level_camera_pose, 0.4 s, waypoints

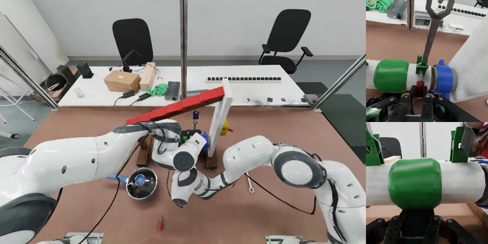R -8 838 453, 3 30 95, 100 3 -4, 41. L 57 718 417, 16 75 64, 98 -18 -3, 15. Camera 930, 0 78 63, 100 0 0
R498710363503530595600503496041 L514680354516575564598482497015

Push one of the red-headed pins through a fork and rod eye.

R498709363503530595600504496001 L514679355517575564598482495000
